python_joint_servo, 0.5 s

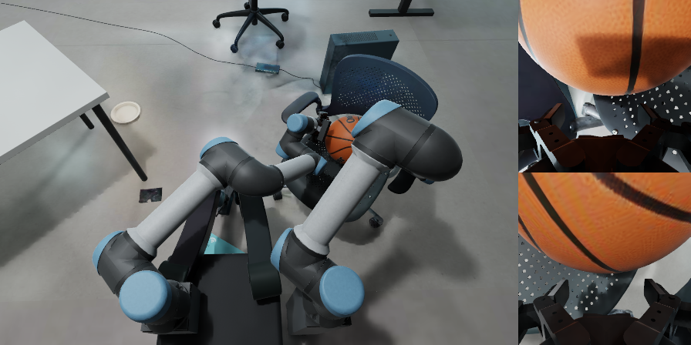R joints -223 -43 96 -156 -80 -99, 631 -591 536, 28 -1 -96, 80 -54 24, 85. L joints -225 -9 44 -172 -95 76, 777 -368 522, 45 -58 -68, -65 31 -69, 85. Camera -123 -32 1622, 51 -2 -86, -3 -100 0
right.servo_j([-3.888, -0.748, 1.681, -2.716, -1.388, -1.723])
right.gripper.move(0.085)
left.servo_j([-3.931, -0.153, 0.765, -3.003, -1.663, 1.328])
left.gripper.move(0.085)

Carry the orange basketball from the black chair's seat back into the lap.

right.servo_j([-3.885, -0.731, 1.670, -2.719, -1.394, -1.746])
left.servo_j([-3.933, -0.129, 0.736, -2.997, -1.659, 1.341])
